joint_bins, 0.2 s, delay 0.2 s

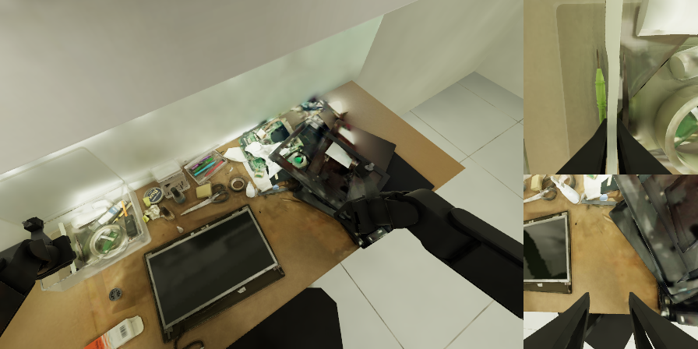R joints -4 43 39 -109 -57 -13 52, 415 -171 164, 26 45 -85, 40 -86 -33, 39. L joints -13 -41 0 68 54 14 -45, 344 551 31, 21 14 -97, 54 -84 -1, 9. Torso joints 0. Base. Camera 217 26 694, 50 0 -86, 0 -100 0

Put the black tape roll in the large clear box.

128 128 128 128 128 128 128 103 128 128 128 130 128 130 126 75 128 128 128 128
